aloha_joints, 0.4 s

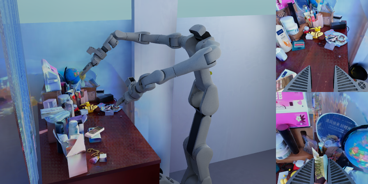R joints 14 -65 -76 -86 114 -48 -40, 749 -394 255, 70 -8 -71, -11 -99 1, 30. L joints -36 62 127 -87 -66 1 -48, 591 129 183, 21 -74 -64, -97 -23 -5, 54. Camera 1048 1688 853, -32 -88 -34, -94 34 0
[-0.637, 1.076, 2.225, -1.521, -1.152, 0.009, -0.835, 0.45, 0.252, -1.140, -1.319, -1.495, 1.993, -0.838, -0.705, 0.25]

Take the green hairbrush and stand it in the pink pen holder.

[-0.638, 1.076, 2.227, -1.520, -1.145, 0.010, -0.837, 0.45, 0.249, -1.145, -1.319, -1.508, 1.993, -0.831, -0.705, 0.19]
